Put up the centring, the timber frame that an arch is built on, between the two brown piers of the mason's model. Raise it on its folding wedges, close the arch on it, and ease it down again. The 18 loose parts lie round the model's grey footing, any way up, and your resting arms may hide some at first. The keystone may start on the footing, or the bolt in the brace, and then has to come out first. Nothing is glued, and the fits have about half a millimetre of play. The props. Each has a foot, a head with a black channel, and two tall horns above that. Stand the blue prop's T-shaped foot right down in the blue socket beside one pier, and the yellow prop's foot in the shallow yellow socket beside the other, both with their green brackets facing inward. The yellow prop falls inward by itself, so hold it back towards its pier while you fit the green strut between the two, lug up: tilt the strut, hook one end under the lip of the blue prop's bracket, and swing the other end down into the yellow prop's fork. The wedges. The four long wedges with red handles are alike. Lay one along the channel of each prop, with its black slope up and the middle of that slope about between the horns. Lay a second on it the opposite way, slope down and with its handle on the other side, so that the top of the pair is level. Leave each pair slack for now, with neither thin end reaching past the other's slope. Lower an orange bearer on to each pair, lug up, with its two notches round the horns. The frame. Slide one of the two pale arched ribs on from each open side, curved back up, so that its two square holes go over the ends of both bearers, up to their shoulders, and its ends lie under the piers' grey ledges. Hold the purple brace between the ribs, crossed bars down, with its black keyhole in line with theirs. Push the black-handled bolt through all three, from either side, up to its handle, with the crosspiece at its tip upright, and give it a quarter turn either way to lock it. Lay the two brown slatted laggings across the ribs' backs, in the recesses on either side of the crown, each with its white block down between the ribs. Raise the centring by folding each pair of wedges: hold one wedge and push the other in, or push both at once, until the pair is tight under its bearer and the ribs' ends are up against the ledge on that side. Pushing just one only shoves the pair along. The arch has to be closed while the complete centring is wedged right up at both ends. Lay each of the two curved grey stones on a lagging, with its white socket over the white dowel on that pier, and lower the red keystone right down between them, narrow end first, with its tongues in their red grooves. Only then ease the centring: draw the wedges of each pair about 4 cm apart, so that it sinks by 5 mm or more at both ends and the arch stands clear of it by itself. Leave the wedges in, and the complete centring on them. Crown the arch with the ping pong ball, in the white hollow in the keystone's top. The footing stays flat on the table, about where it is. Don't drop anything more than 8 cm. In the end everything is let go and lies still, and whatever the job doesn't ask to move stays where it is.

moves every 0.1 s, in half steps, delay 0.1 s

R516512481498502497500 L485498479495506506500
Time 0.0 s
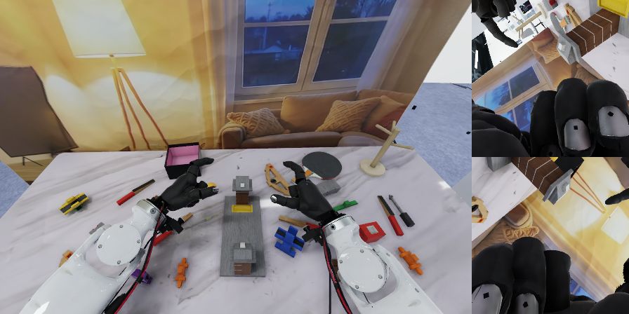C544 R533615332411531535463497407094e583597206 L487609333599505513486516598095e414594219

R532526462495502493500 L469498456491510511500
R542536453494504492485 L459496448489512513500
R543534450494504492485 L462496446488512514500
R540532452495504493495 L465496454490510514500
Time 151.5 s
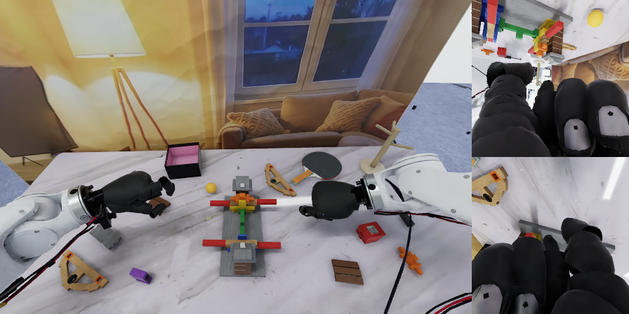C544 R556625320495599509582510444019e616542242 L459606320576565496536462585020e388572221

R571512476492520506500
R539508482495510503500
R543510484494512502500
R555508481493516505500
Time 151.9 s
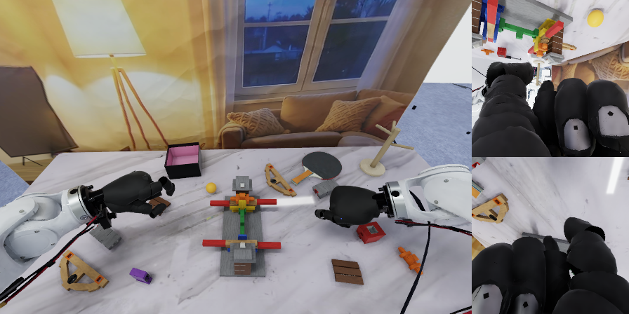C544 R566626317492600506576510435022e619542236 L459606320576565496536462585020e388572221

R573512475492520506500
R544510483495512503500
R544510483494512502500
R555508481493516505500
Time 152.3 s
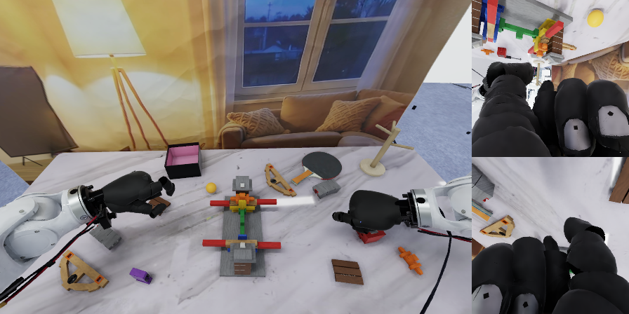C544 R577627314489599503567510426022e622541230 L459606320576565496536462585020e388572221

R574512477491522504500
R544510483494512502500
R542510483495512503506
R555508481493516505506
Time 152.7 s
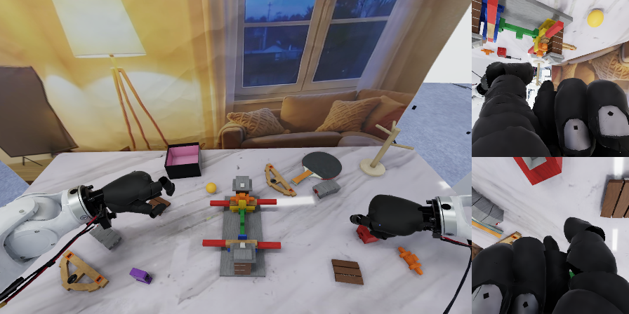C544 R587628311486599501559509420023e623540226 L459606320576565496536462585020e388572221

R575514474491520504500
R543508484495512503500
R544510483494512502500
R555508481493518505500
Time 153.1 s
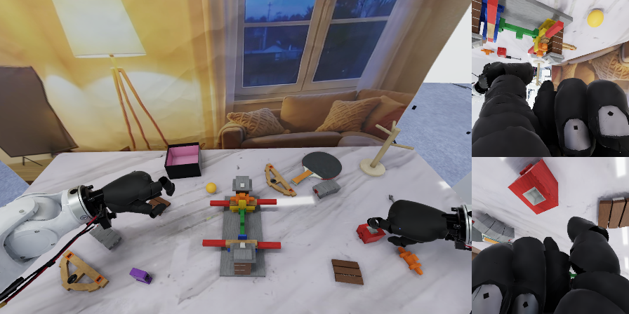C544 R598629308483599499549507413026e624540223 L459606320576565496536462585020e388572221

R575514474491522504500
R543510482494512502500
R543510484494512502500
R552508483493516505500
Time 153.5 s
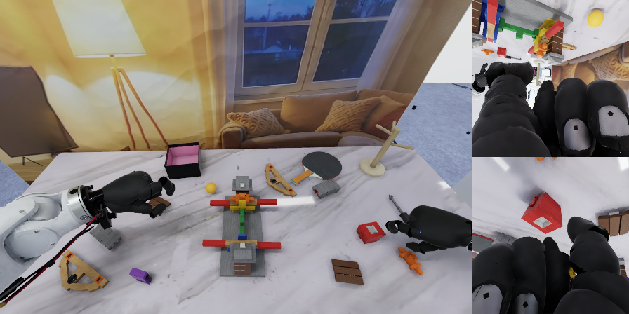C544 R610630304479598497538505408026e625540221 L459606320576565496536462585020e388572221

R561512479492516503500
R538508485495510503500
R528508488497508502500
R526508489497508502500
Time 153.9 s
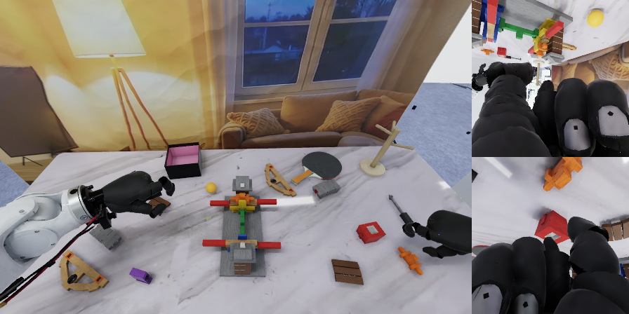C544 R619632302477597496529503404026e625540220 L459606320576565496536462585020e388572221

R528508488496508501500
R522508489496506501500
R516506491497504502500
R510510493
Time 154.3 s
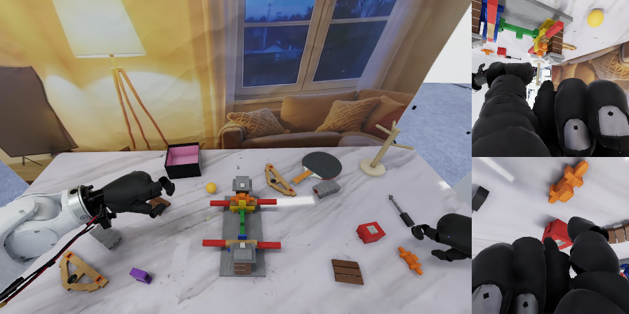C544 R624632300476597496525502403026e625540220 L459606320576565496536462585020e388572221

R505516494498502501500
R503518493498502501500
R504518495497504500500
R502512496
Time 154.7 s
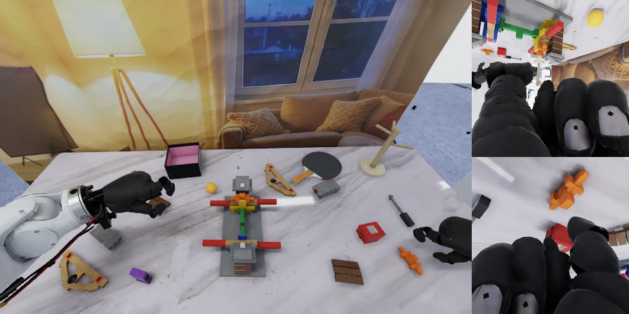C544 R625635300475597496523502403026e625542221 L459606320576565496536462585020e388572221

R499508496
R498504497
R499504498
hold
hold
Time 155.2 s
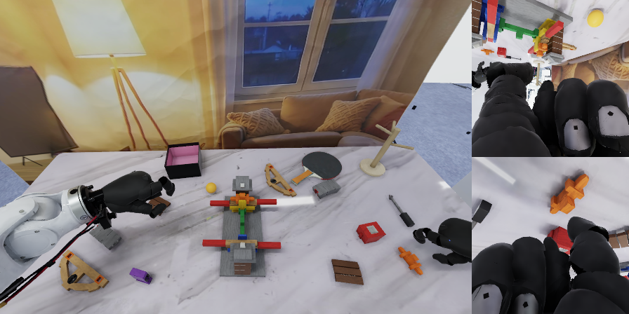C544 R625636299475597495522501402026e624542222 L459606320576565496536462585020e388572221

R498502497
R498502497
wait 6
R494520499
R490534497500498503500
R492530496
R498526497
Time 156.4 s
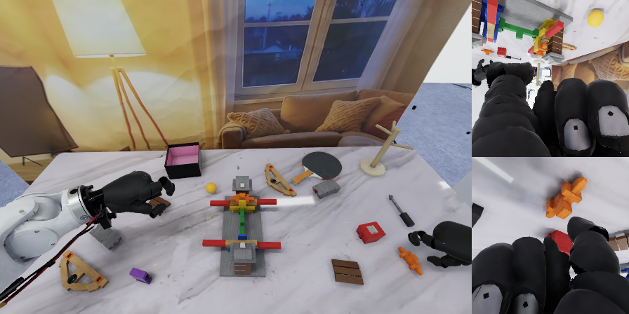C544 R624639299474596495523501403027e624544224 L459606320576565496536462585020e388572221

R497524500
R494522499
R497518500
R498516501
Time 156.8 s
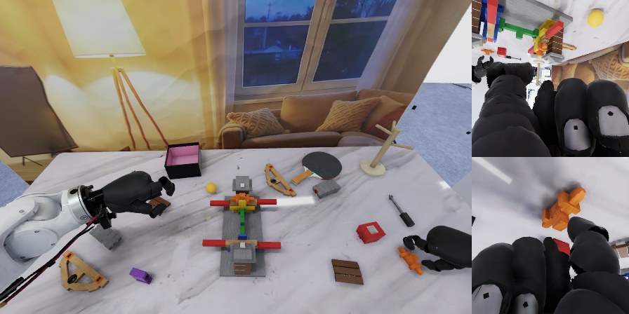C544 R623644298474596494523501403027e622547226 L459606320576565496536462585020e388572221

R497516500
R498510501
R500510500
R498510501
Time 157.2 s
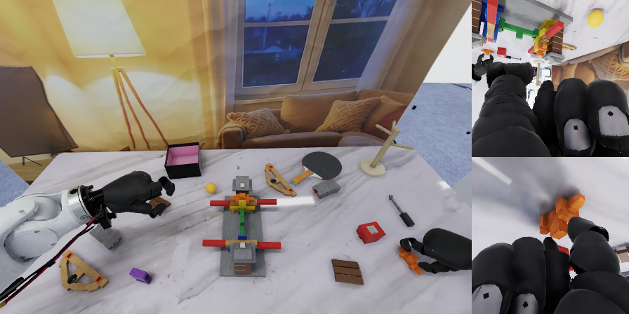C544 R622647298474596494523501403027e622548227 L459606320576565496536462585020e388572221

R498510501
R501504502502500499489
R501500502502500499489
hold
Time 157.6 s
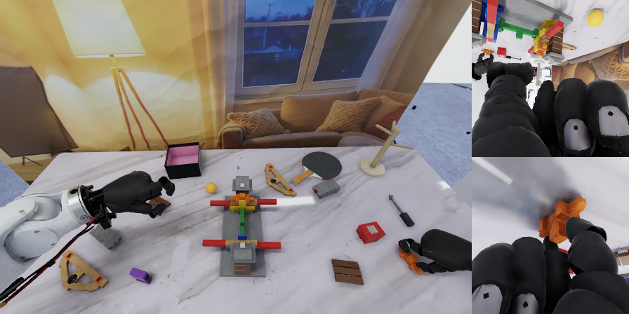C544 R622648298474596495523501403021e621549228 L459606320576565496536462585020e388572221

hold
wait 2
R501500502500500500493
R501500502500500500493
hold
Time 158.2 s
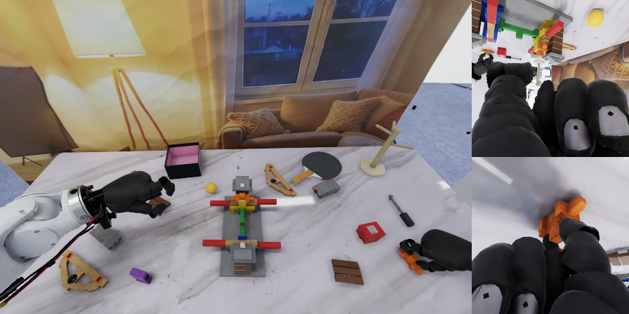C544 R622648298474596495523501403013e621549228 L459606320576565496536462585020e388572221

hold
hold
hold
R500500500500500500491
R500500500500500500491
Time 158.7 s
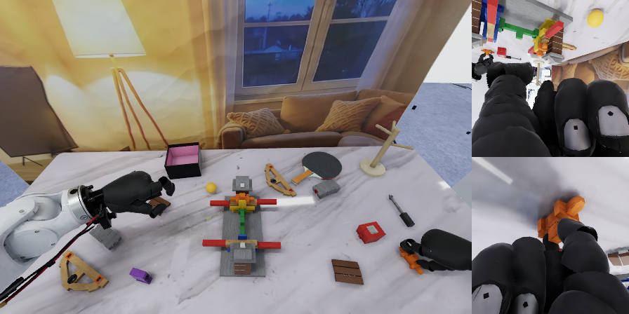C544 R622648298474596495523501403011e621549228 L459606320576565496536462585020e388572221

R500500500500500500494
R500500500500500500494
R500500500500500500494
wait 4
R494472499500496500494
R490444497500494500494
R462424505503482500494
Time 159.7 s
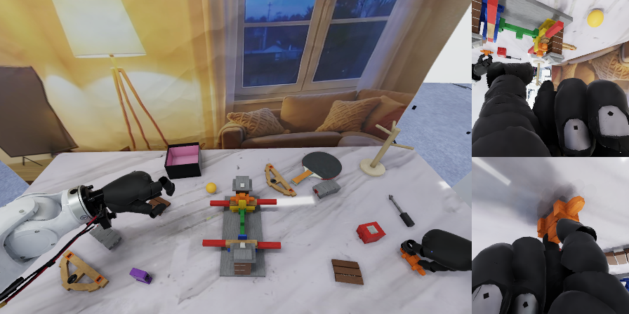C544 R621645297475597493525500403010e622547226 L459606320576565496536462585020e388572221

R433424509501468502494
R421438517502468503494
R429454518504474502494
R430464513501476502494
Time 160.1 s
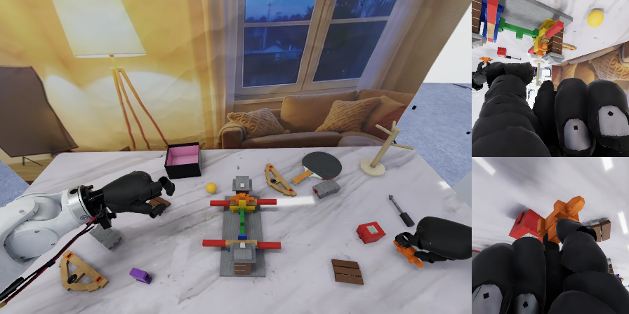C544 R608632298477596487545499411010e625540222 L459606320576565496536462585020e388572221

R455476510501486502494
R453482509503486500494
R440486506500482500494
R423478513501478502494
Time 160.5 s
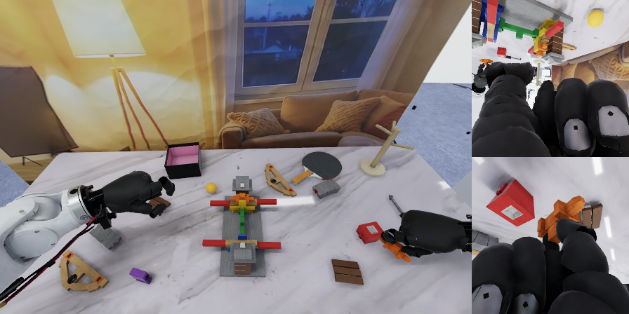C544 R597629299478596484556499417010e624539224 L459606320576565496536462585020e388572221

R451484510501486502494
R450484509501486502494
R440486506500482500494
R422480511501478502494
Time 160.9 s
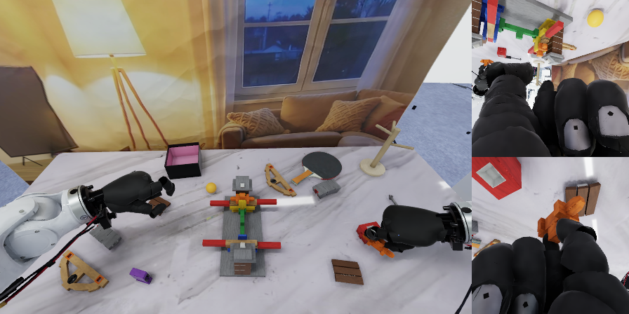C544 R588627300480596482564499423010e624539226 L459606320576565496536462585020e388572221

R450486509500486500494
R451486508500486500494e491490529
R440484508500480500494e488488535
R425480512501476502494
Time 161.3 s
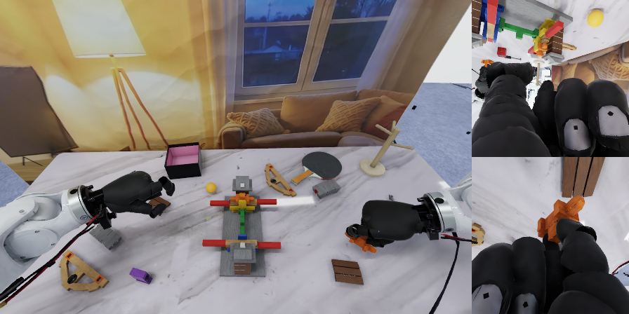C544 R577624302482596479572498431010e622539231 L459606320576565496536462585020e388572221

R451486508501486502495
R455488505500486500495
R440486506500482500495
R422480511501478502495
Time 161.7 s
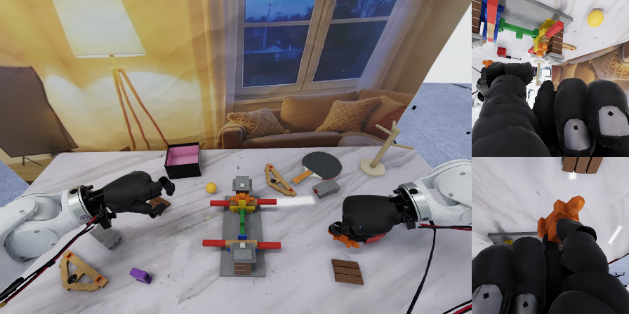C544 R565622303485596477580498440010e619538238 L459606320576565496536462585020e388572221

R450486506500486500495e482480537
R451486508502486499495e479476539
R446488507500480497495
R425482509500478500495
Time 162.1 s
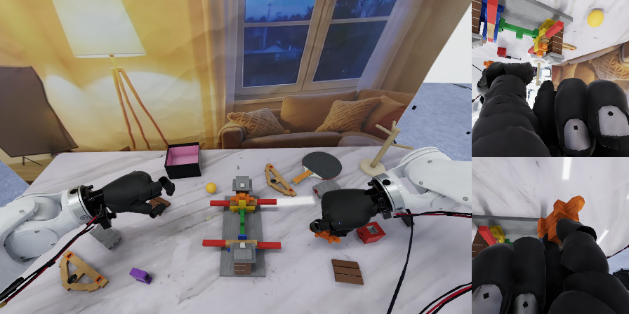C544 R554619304488596476587498451010e615536245 L459606320576565496536462585020e388572221

R456488507500488500495
R456488507501486502495e471478538
R443488509500482500495e455474551
R429484511500478497495
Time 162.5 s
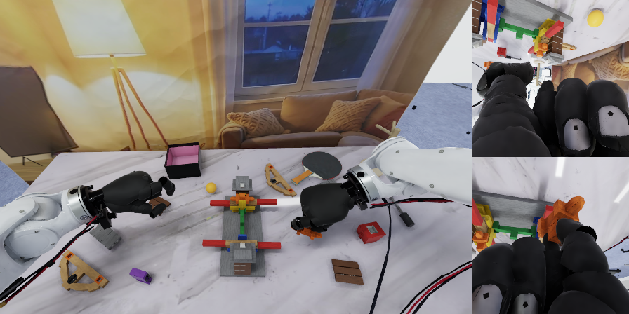C544 R542617305490596474592499462010e609534254 L459606320576565496536462585020e388572221

R457490508502486499495
R455496505500486500495
R442498504500484500495e444482545
R423496503500480500495e428478551
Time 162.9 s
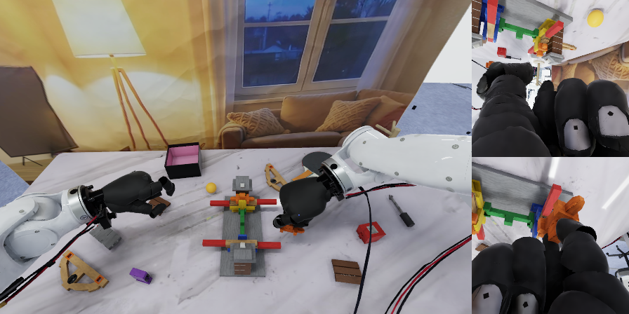C544 R531615306494596473596499473010e600532262 L459606320576565496536462585020e388572221

R461500503500486497495
R460506502500488500495
R446512499500486500495e439494531
R434510493500484500495e427490535
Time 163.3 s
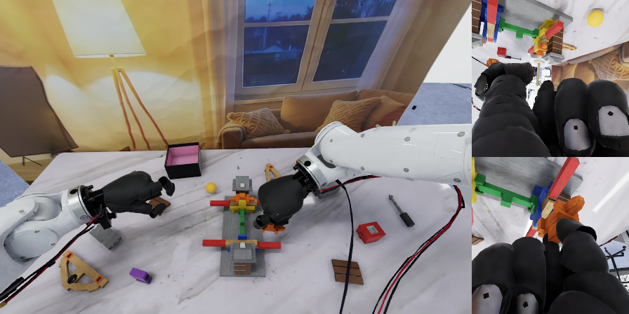C544 R520615307496596472599499483010e589530269 L459606320576565496536462585020e388572221

R464508498500488497495
R474510501500492497495
R472512498499492498495
R469512495500492500495e454494515
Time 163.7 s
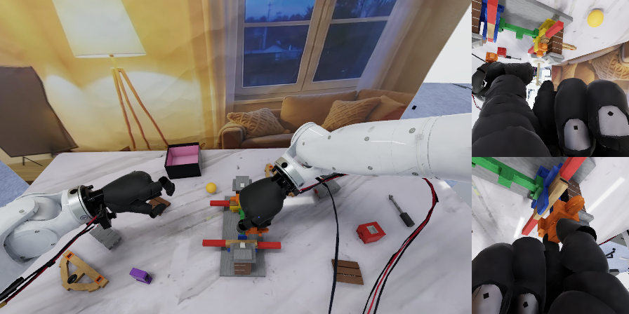C544 R510617306500596472600498493010e578529274 L459606320576565496536462585020e388572221

R476510497500494500495e455486512
R490508500500496497495
R494510502
R496512501502498499495
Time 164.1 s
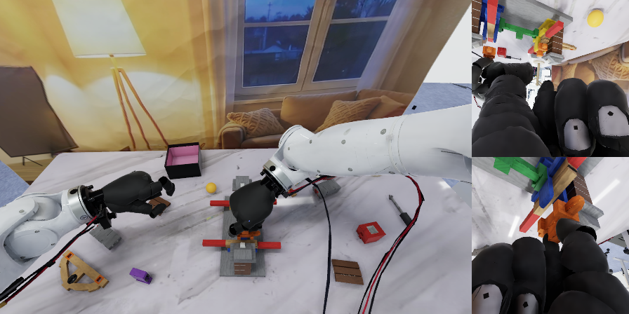C544 R506619305500596471600498496010e572529276 L459606320576565496536462585020e388572221

R496516498e475496506
R494514499e470494506
R501516502
R501510502
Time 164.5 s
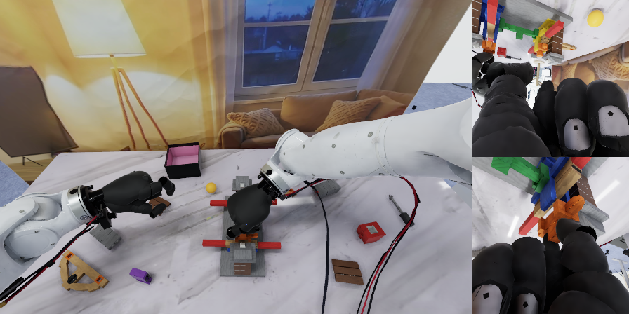C544 R505622305501596472600498497010e568529276 L459606320576565496536462585020e388572221

R500504500
Re490496503
Re490496503
hold
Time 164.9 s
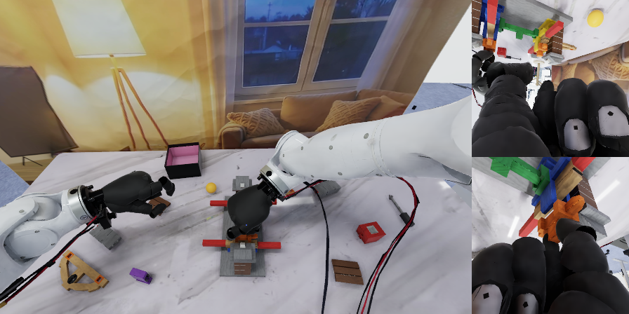C544 R505622305501596472600498497010e567529277 L459606320576565496536462585020e388572221

hold
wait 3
R497500500502502503495
R498500497503504505495
R501504494
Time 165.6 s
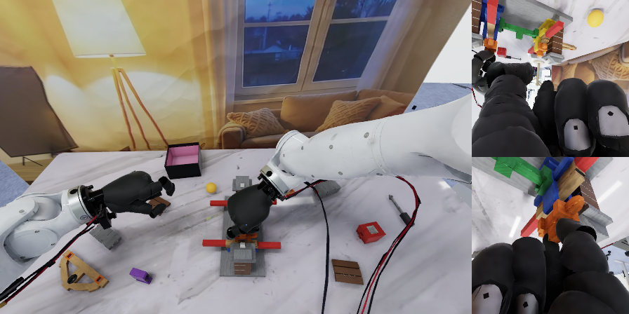C544 R505622305500596473600499495010e567528277 L459606320576565496536462585020e388572221

R499506496
R499508498e482498503
R499510498e478498503
R504514499
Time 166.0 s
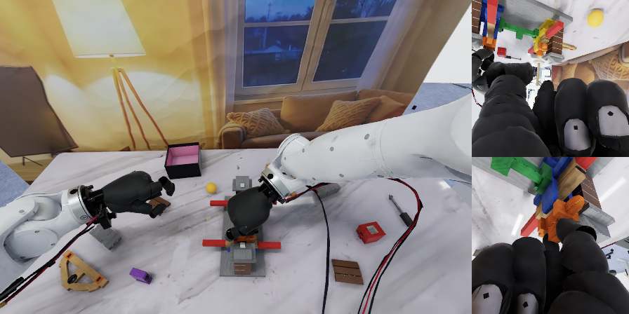C544 R505623305498596473600501495010e566528277 L459606320576565496536462585020e388572221

R504514502
R502516499
R502518499
R502514499
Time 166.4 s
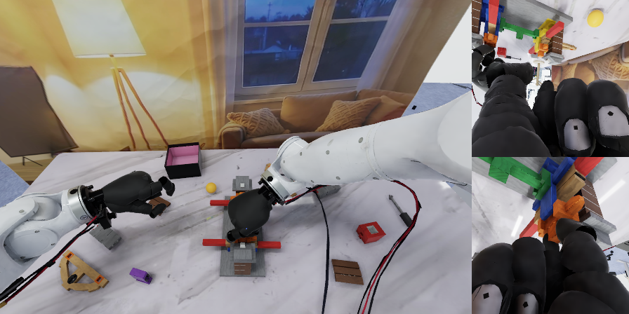C544 R505626305499596473600500495010e565529277 L459606320576565496536462585020e388572221

R502512499
R500514497e482506503
R500514497e480504502
R503508498
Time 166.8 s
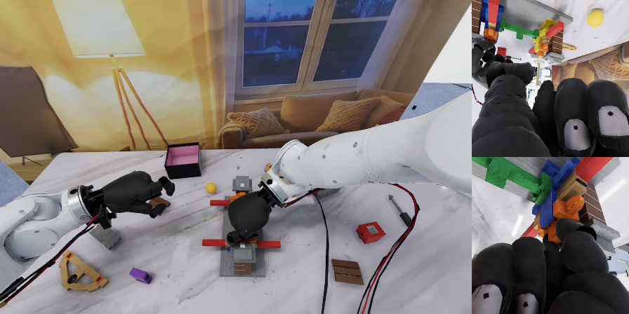C544 R505628305498596473600501494010e563531277 L459606320576565496536462585020e388572221

R503504500
R502504499
R502504499
R502504499
R503504498
R503504498
R502504496
R502504496
R503504498
R503504498
R502504496
R502504496
R503504498
R503504498
R502504496
R502504496
R503504498
R503504498
R502504496
R502504496
R503504498
R503504498
R502504496
R502504496
R503504498499500498514
R503504498499500498509
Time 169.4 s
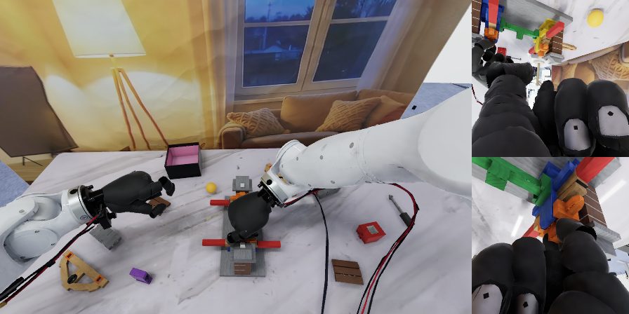C544 R505628305498596474600500495010e562531277 L459606320576565496536462585021e388572221

R503504498
R500502497
R500502497
R500502497
R500502497500500500507
R500502497500500500507
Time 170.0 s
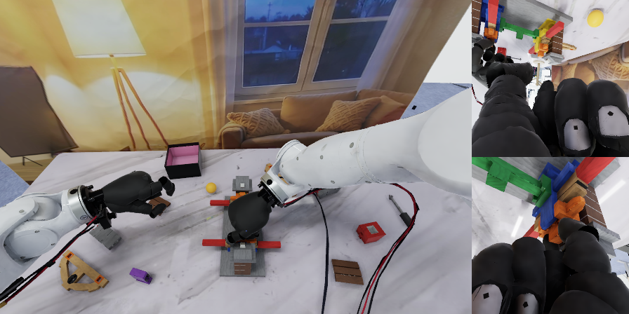C544 R505628305499596474600500494014e562531277 L459606320576565496536462585021e388572221

R499502496
R498502494
R498502494
R498502494
R497496500
R496488505
R499478508
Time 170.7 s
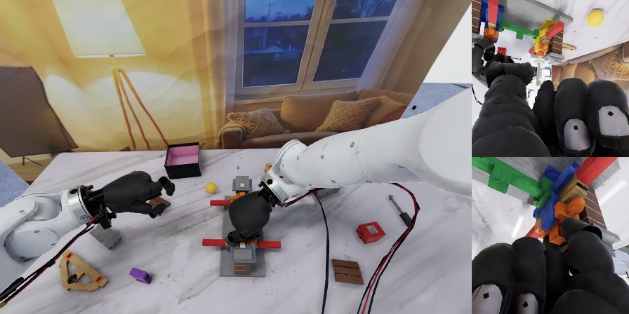C544 R505628305499596473600500494018e562530277 L459606320576565496536462585021e388572221

R499472513
R503462510
R508454504
R506468505
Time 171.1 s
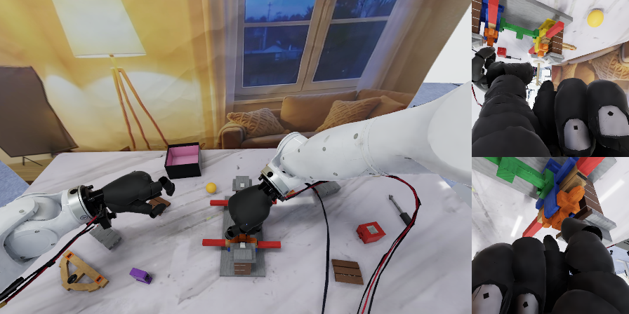C544 R506621306499596473600500495018e562527277 L459606320576565496536462585021e388572221

R502486506e493488500
Re490496500
hold
hold
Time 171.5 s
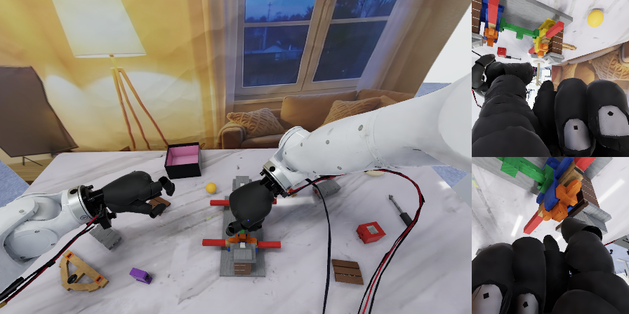C544 R506620307499596473600500495018e563524277 L459606320576565496536462585021e388572221

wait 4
R521494505500512507500 L473500507
R543488509499526513500 L446500514
R555490508499530513500 L428510517498498501500
R545490505499524513500 L426520510496498501500
